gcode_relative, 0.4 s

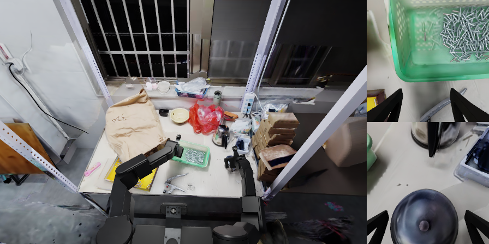R 571 -338 92, 64 18 -74, 27 -96 0, 98. L 579 46 134, 27 -8 -96, -28 -96 0, 59. Camera -109 -54 1225, 67 4 -74, 5 -100 -2

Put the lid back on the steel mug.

T1 G91 G1 X-11.2 Y-3.1 Z31.4 A0.0 B0.4 C0.0 S99.8
T2 G91 G1 X0.0 Y0.0 Z0.0 A0.0 B0.0 C0.0 S60.4
